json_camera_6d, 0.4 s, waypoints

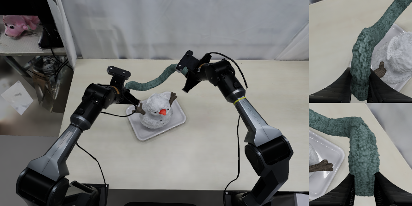R 140 -119 832, -23 -10 97, 57 -82 5, 21. L -116 -38 799, 18 -9 98, 92 37 -13, 15. Camera 958, 0 -47 -88
{"right": {"position": [0.140, -0.119, 0.832], "rotation": [-0.791, -0.560, -0.247, 0.567, -0.822, 0.046], "gripper": 0.021}, "left": {"position": [-0.116, -0.038, 0.799], "rotation": [0.354, -0.924, -0.145, 0.918, 0.373, -0.134], "gripper": 0.015}}

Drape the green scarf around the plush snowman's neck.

{"right": {"position": [0.100, -0.087, 0.871], "rotation": [-0.705, -0.667, -0.241, 0.656, -0.742, 0.135], "gripper": 0.000}, "left": {"position": [-0.078, -0.035, 0.841], "rotation": [0.239, -0.962, -0.134, 0.943, 0.262, -0.203], "gripper": 0.000}}
